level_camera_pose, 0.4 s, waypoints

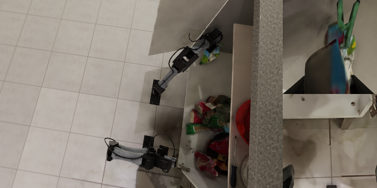R 176 1037 -258, 55 83 -9, -17 1 -98, 97. L 548 1013 561, 56 79 23, 57 -18 -80, 50. Camera 1169, 0 98 18, 100 0 0
R544759185555583491483501402097 L637753390556579523557482420050

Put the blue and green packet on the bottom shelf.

R544759185555583491483501402098 L639755386561578515551476417009
